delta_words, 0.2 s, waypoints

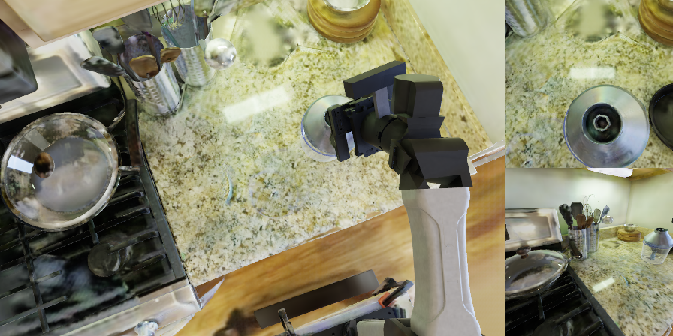R 185 673 224, -30 77 56, 91 6 41, 74. Camera 903, 0 97 23, 100 0 0

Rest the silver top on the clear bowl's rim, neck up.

R right 6 up 24 away 1 tipaway 5 tipright 1
